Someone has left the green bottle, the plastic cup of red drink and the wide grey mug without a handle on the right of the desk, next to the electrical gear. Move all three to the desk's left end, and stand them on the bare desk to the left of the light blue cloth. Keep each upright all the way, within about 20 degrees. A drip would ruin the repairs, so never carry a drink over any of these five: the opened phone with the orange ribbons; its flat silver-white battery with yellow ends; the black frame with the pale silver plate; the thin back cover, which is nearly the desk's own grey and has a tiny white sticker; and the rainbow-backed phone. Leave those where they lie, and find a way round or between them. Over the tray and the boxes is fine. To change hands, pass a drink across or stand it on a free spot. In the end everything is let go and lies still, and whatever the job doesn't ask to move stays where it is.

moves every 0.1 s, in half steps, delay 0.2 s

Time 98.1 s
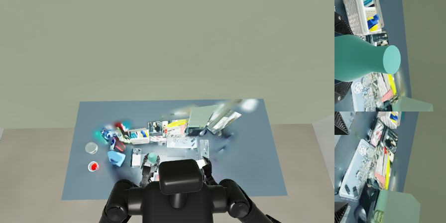C567 R549828298467555577592500539103e618742198 L475838304515553583598500482063e427756189

L445514393494480502490
L445510393496480500490
L444510405496482500490
L440510419496482502490
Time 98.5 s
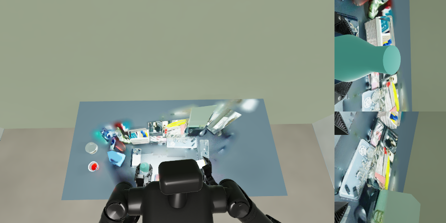C567 R549828298467555577592500539103e618742198 L462837287503553585600500497063e427746180

L427506438496482502490
L416506446496482500490
L400504459498480500490
L392506465498480502490
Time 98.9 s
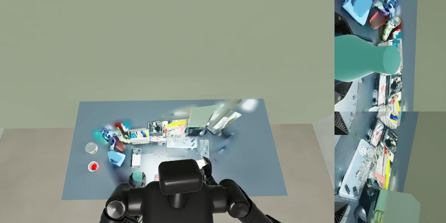C567 R549828298467555577592500539103e618742198 L449838274491554584599500511063e428739175

L385504474498480502490
L385502480498480502490
L387500487500480502490e492490498
L385500486500480502490e494492500
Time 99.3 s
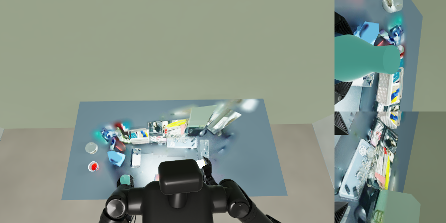C567 R549828298467555577592500539103e618742198 L427839268478554581596499526063e426735174

L383500486498478502490
L382500488498480502490
L384500492500480502490
L382500492500480502490
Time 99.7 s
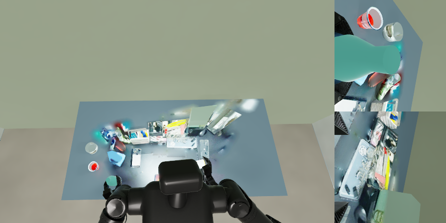C567 R549828298467555577592500539103e618742198 L404838266466554577591499541063e424734174

L384498496500480502490
L382498498500480504490
L384498502500480502490
L382498506500480502490
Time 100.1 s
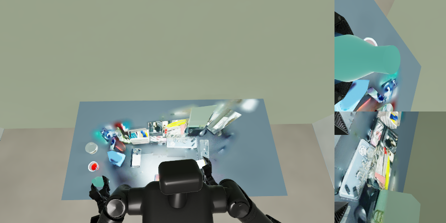C567 R549828298467555577592500539103e618742198 L381839264454554570583499555063e420734176

L383496516500480502490
L383496522500480502490e483524527
L394492535500480504490e482528531
L402490543502480504490
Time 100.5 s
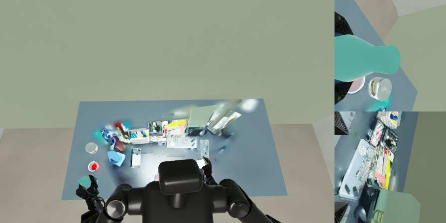C567 R549828298467555577592500539103e618742198 L358840265444555562574499567063e416737181

L417494560502484502490
L423492568502484502490
L436490583502482502490
L444490591502482502490
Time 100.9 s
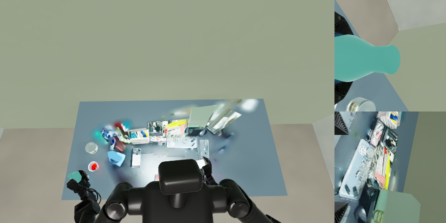C567 R549828298467555577592500539103e618742198 L341840273436555553564500577063e412743188

L462492586504486502490
L472496575504488502490
L484512549502492500490
L486520535
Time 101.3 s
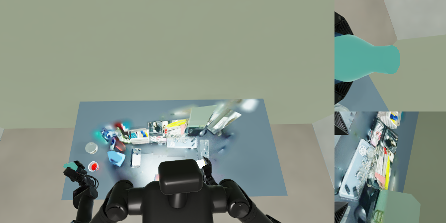C567 R549828298467555577592500539103e618742198 L331839287429554545554500584063e408750199

L491532520
L496540510500498500490
L498536504
L496528504
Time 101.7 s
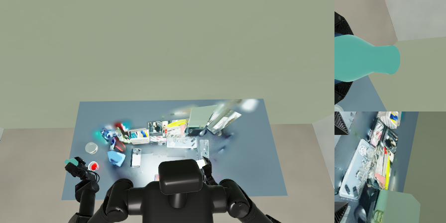C567 R549828298467555577592500539103e618742198 L330845293428554543552500586063e408756207

L494512504
L496502502
hold
hold
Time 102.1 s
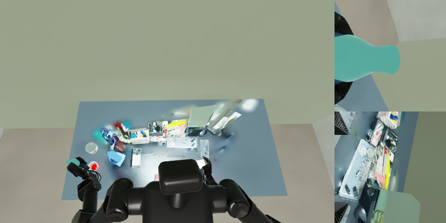C567 R549828298467555577592500539103e618742198 L330849294428554543551499586063e410760210

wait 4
L498500500500500502540
L498500500500500502540
L500502500500500500537
L502506494498500498519
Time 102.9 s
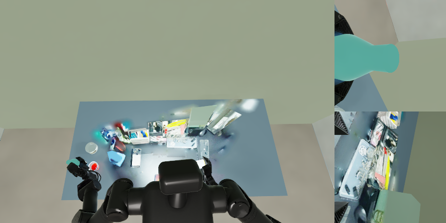C567 R549828298467555577592500539103e618742198 L329849294427553543551500586075e410760210

L502506494498500498506
L500502496
hold
hold
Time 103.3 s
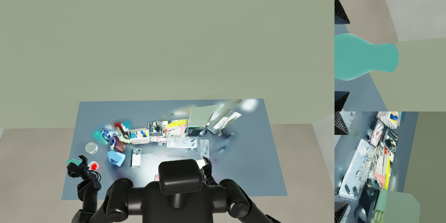C567 R549828298467555577592500539103e618742198 L329849294428554543551500586104e410759210

L510494492
L523484487
L541472474
L556462463
L570452451
L579442446
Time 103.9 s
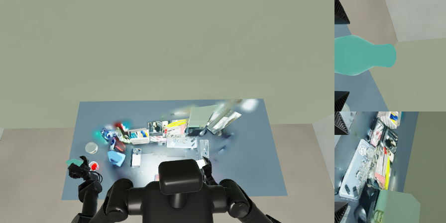C567 R549828298467555577592500539103e618742198 L335844291427553543551500586104e411756204

L572440449
L562446453
L542458466
L529472475
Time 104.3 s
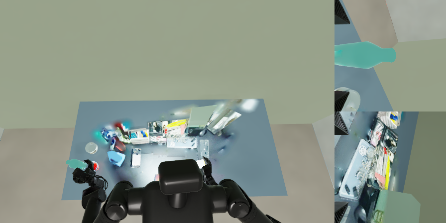C567 R549828298467555577592500539103e618742198 L349832283428554543551499586104e412747191

L513486487
L504496494
hold
hold
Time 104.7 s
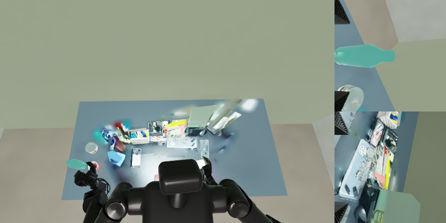C567 R549828298467555577592500539103e618742198 L354827279428554543551500586104e413741185

hold
hold
hold
hold
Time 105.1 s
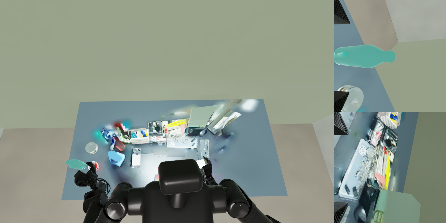C567 R549828298467555577592500539103e618742198 L354827279428554543551500586104e413741185

hold
hold
hold
hold
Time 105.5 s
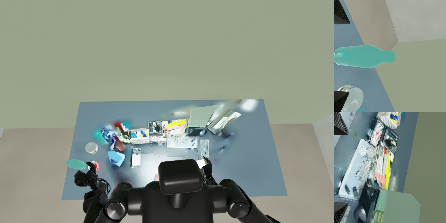C567 R549828298467555577592500539103e618742198 L354827279428554543551500586104e413741185

hold
hold
hold
hold
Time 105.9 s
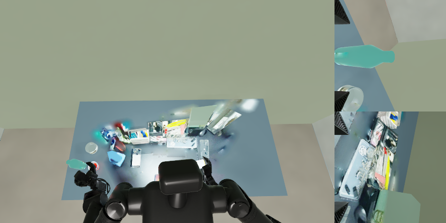C567 R549828298467555577592500539103e618742198 L354827279428554543551500586104e413741185

done
